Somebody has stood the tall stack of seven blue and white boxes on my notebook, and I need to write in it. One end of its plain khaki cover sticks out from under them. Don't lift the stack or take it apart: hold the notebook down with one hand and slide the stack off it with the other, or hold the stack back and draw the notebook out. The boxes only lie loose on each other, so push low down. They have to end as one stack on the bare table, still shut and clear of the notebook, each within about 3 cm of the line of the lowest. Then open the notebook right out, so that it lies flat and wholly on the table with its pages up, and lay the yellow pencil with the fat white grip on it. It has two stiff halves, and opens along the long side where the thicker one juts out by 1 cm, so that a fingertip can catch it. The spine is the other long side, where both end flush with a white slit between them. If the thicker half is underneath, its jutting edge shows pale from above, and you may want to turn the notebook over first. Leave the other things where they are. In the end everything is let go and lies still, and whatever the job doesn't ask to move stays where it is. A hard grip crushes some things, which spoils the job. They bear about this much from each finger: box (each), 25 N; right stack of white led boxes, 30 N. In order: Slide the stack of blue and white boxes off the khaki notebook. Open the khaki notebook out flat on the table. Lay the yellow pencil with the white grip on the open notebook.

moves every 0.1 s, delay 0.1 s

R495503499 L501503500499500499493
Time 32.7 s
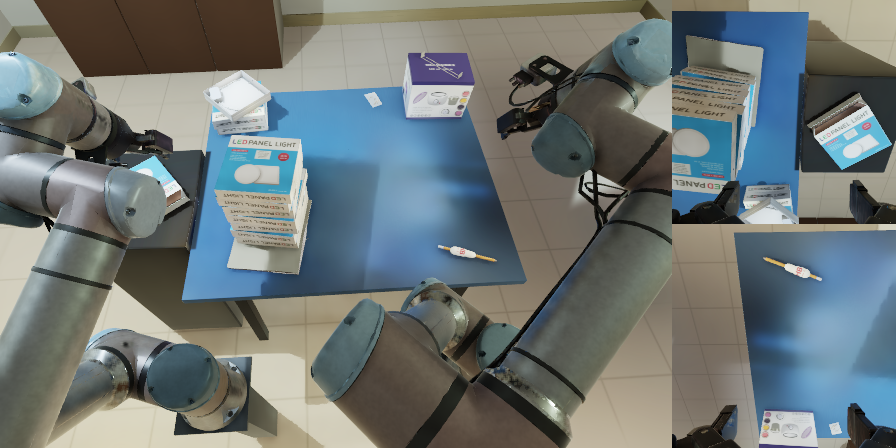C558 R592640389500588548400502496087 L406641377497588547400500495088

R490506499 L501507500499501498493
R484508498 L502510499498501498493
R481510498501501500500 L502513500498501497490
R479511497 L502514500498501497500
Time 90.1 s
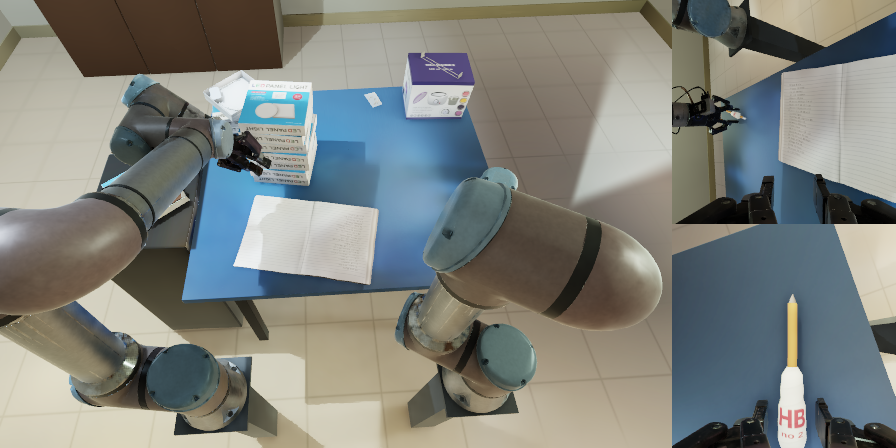C558 R586742377500600500471500404041 L455685405574567491434574507035

R500500500500500500460
R500500500500500500460
hold
R500500500500500500467
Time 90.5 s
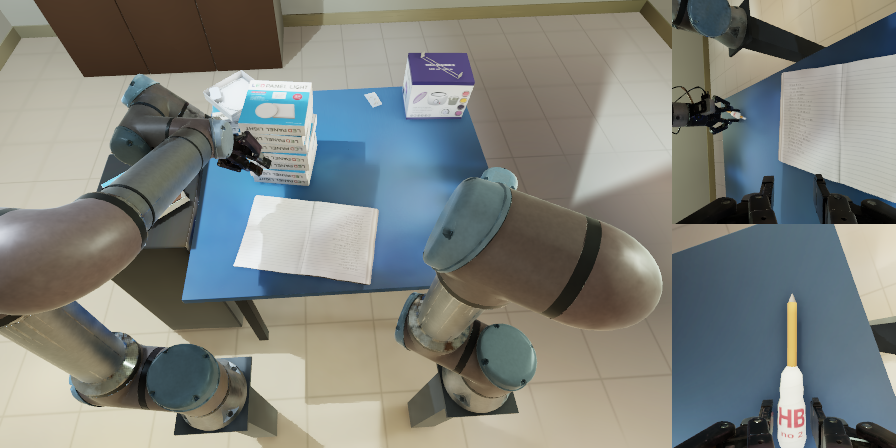C558 R586742377500600500471500404020 L455685405574567491434574507035

R500500500500500500480
R500500500500500500480
R500500500500500500480
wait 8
R499494500
R497489500
R495483501
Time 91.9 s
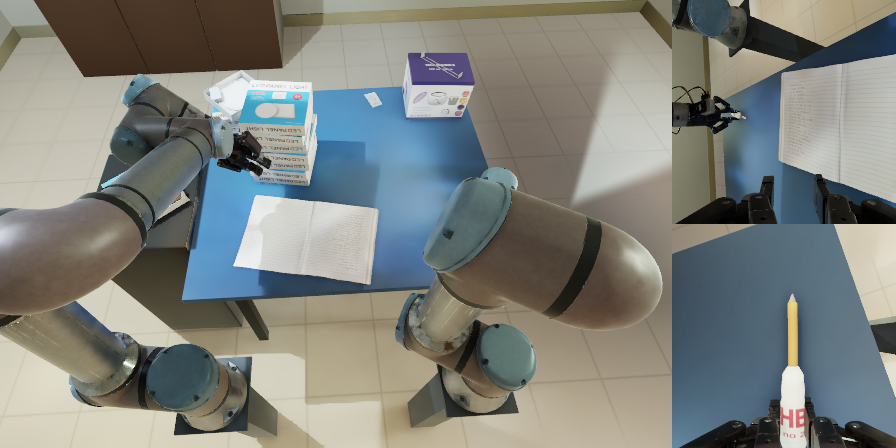C558 R586742377500600500471500404020 L455685405574567491434574507035

R495480502
R490482503
R486485503
R482488504500499500490
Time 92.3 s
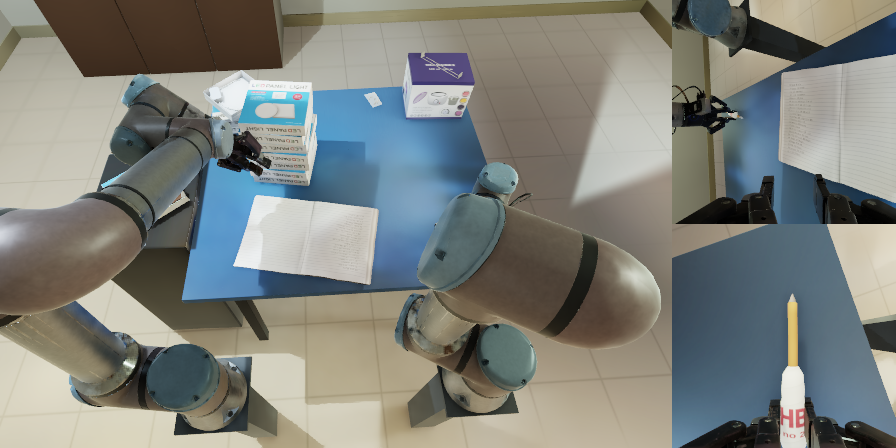C558 R584738377500600500471500404020 L455685405574567491434574507035

R479490504
R478491505
R477492505
R482493504
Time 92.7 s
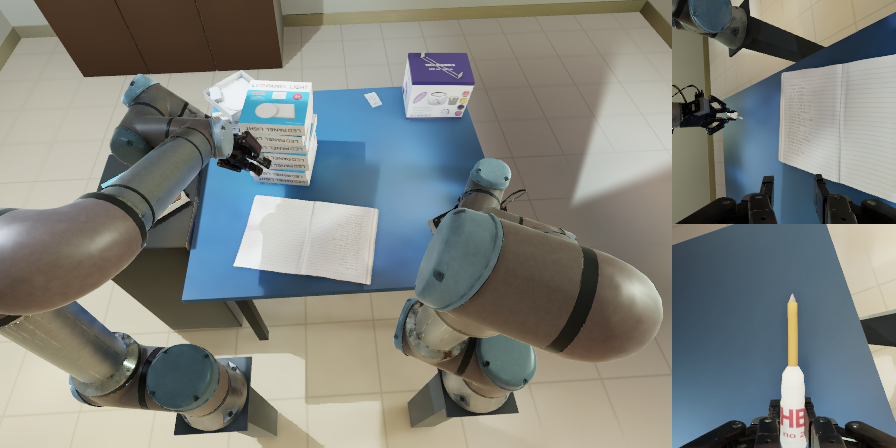C558 R579736378500600500472500404020 L455685405574567491434574507035

R482495504500499500490
R481497504
R479498505500498500490
R477499505
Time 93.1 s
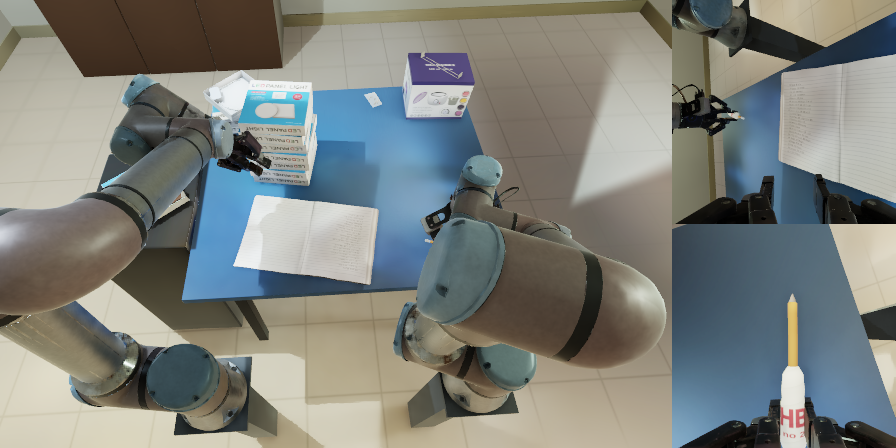C558 R575735378500600500472500404020 L455685405574567491434574507035

R476499505
R476499505
R476499505500499500490
R479500504
